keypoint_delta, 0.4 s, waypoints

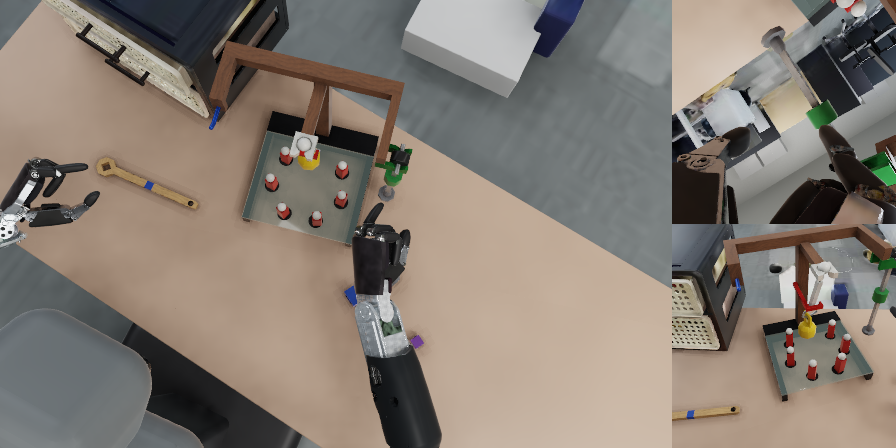R 105 955 226, 42 35 84, -65 -53 54, 55, tips 22 7 163, 10 73 151, -2 34 79, -16 33 80, -26 24 71. L -387 961 292, 95 1 30, -22 -65 73, 41, tips -23 15 163, -11 66 149, 2 34 81, 17 32 80, 27 23 72. Camera 1097, 1 97 23, 100 -1 0

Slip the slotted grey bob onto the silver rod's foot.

R510491495462567462510538489i500499500 L500500500499496504501503496t500501500i500500500
